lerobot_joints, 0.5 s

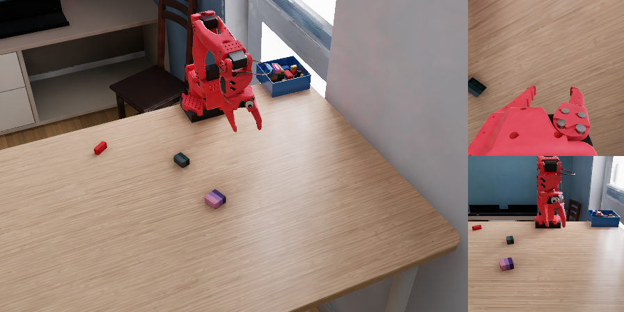R joints -3 -15 27 74 66, 13 -173 76, 1 -7 -100, 91 -41 4, 43. Camera -429 -1102 857, 32 70 -64, 91 -41 0
{"j1.pos": -2.7, "j2.pos": -15.3, "j3.pos": 27.2, "j4.pos": 74.3, "j5.pos": 65.8, "grip.pos": 38}

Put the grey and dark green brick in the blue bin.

{"j1.pos": 37.9, "j2.pos": -2.5, "j3.pos": 23.3, "j4.pos": 68.8, "j5.pos": 62.2, "grip.pos": 38}
